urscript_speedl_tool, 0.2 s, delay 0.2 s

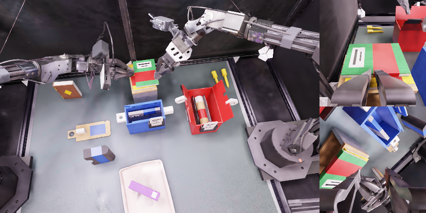R -4 536 376, -63 75 -20, -40 -54 -75, 36. L -105 612 438, 91 40 14, 15 1 -99, 3. Camera 732, 0 90 44, 100 0 0

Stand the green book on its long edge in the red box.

speedl(in_tool([-0.026, -0.046, -0.032, -0.31, -0.27, 0.59]), a=5) # right
rq_move(84) # right
speedl(in_tool([0.005, 0.003, 0.015, 0.00, 0.00, 0.00]), a=5) # left
rq_move(244) # left
